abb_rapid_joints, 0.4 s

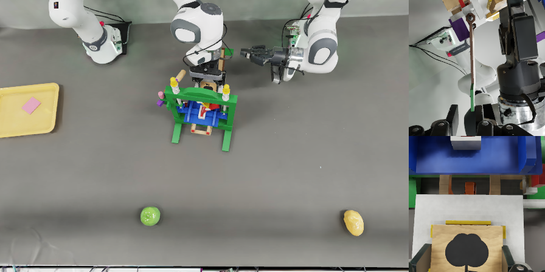R joints 92 26 -27 -117 -10 142 87, 286 20 112, 28 -5 -96, -19 -98 0, 72. L joints 9 0 -29 -169 -100 92 15, 187 167 221, -18 -98 -1, 89 -16 42, 20. Camera 827 39 1061, -32 -4 -95, 0 100 -4
T_ROB_R: MoveAbsJ [91.8,25.5,-26.8,-116.6,-9.6,142.0,87.1], vmax, fine, tool0;
T_ROB_R: g_MoveTo 71.7;
T_ROB_L: MoveAbsJ [9.2,0.4,-29.2,-169.0,-100.2,91.9,14.9], vmax, fine, tool0;
T_ROB_L: g_MoveTo 19.6;

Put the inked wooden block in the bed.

T_ROB_R: MoveAbsJ [91.9,25.4,-26.8,-116.6,-9.6,142.0,87.2], vmax, fine, tool0;
T_ROB_R: g_MoveTo 32.0;
T_ROB_L: g_MoveTo 20.3;
